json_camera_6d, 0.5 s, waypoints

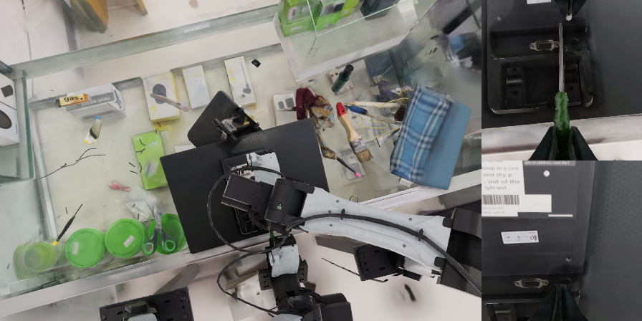R 62 81 759, -3 0 100, 96 -27 3, 3. L 76 190 756, -15 -62 77, 98 -18 5, 10. Camera 842, 0 -19 -98
{"right": {"position": [0.062, 0.081, 0.759], "rotation": [-0.265, -0.964, -0.004, 0.964, -0.265, 0.031], "gripper": 0.003}, "left": {"position": [0.076, 0.190, 0.756], "rotation": [-0.104, -0.767, -0.633, 0.983, -0.176, 0.053], "gripper": 0.010}}

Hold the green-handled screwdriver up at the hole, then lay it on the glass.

{"right": {"position": [0.057, 0.083, 0.779], "rotation": [-0.265, -0.964, -0.006, 0.963, -0.265, 0.037], "gripper": 0.000}, "left": {"position": [0.078, 0.193, 0.772], "rotation": [-0.112, -0.766, -0.633, 0.983, -0.178, 0.042], "gripper": 0.000}}
